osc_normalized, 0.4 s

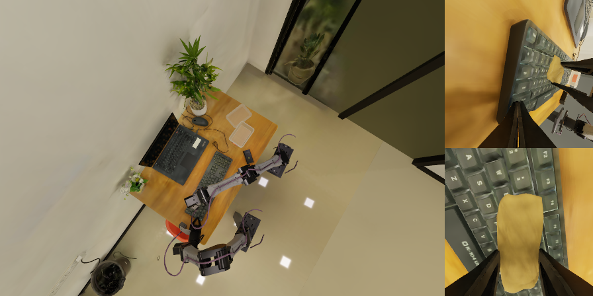R 327 179 35, 7 8 -99, 97 -25 5, 42. L 288 318 30, 28 -71 -64, 18 -62 77, 0. Camera 259 74 1307, 8 -17 -98, -89 -46 1

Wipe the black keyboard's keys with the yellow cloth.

[-0.008, -0.096, -0.016, -0.031, 0.016, -0.001, 0.24, 0.000, 0.000, 0.000, 0.000, 0.000, 0.000, 1.00]
